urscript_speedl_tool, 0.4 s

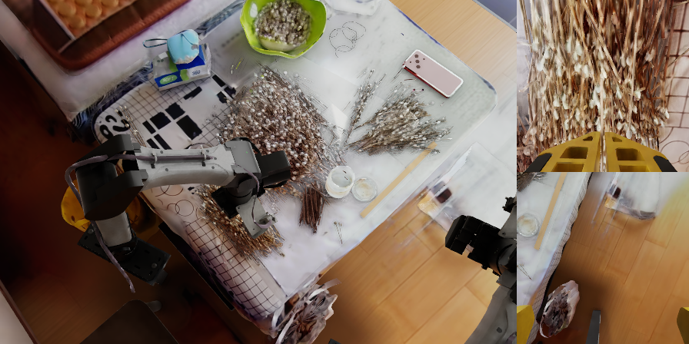R 397 779 172, 19 90 39, 89 1 -45, 94. L -50 1021 320, -8 100 -3, -80 -8 -59, 1. Camera 1088, 0 93 37, 100 0 0

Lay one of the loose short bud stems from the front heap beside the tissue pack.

speedl(in_tool([0.000, 0.000, 0.000, 0.00, 0.00, 0.00]), a=5) # right
rq_move(0) # right
speedl(in_tool([0.001, -0.002, -0.002, 0.01, 0.00, -0.01]), a=5) # left
rq_move(255) # left
